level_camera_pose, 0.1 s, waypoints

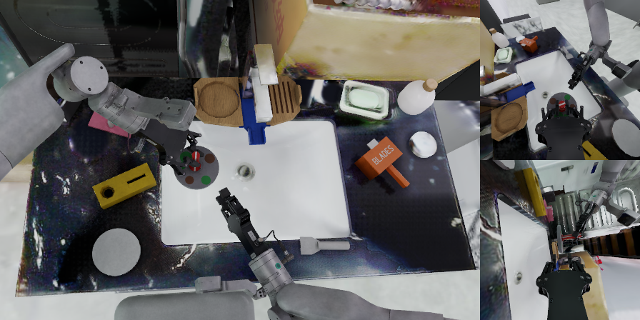R 68 787 206, -53 3 85, 10 -99 10, 30. L 2 733 275, 74 62 -24, -32 1 -95, 16. Camera 1012, 12 93 35, 99 -13 0
R517697302447503585510401510030 L500683319574562476468501405016

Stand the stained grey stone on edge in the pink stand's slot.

R515697300446501584505400505030 L500683319574562475468501405000
